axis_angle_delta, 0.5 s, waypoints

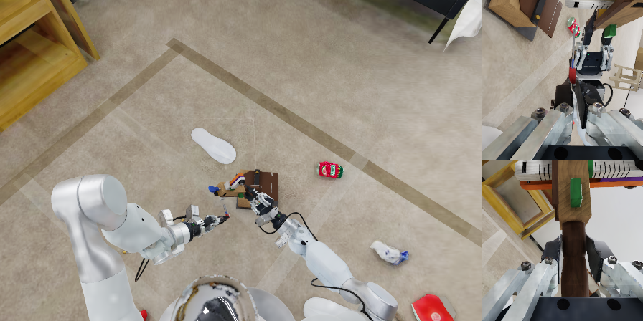R 510 -72 360, 63 72 29, 25 -53 81, 24. L 394 -2 374, 41 -71 -57, 25 -51 82, 6. Camera 80 -30 1531, 43 -2 -90, -1 -100 2

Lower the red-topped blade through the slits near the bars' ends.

right position: 0.0 0.0 0.0; gripper: 0.0
left position: 1.7 0.4 0.0; rotation: 0.40 -0.59 -0.70 0.8; gripper: 0.0
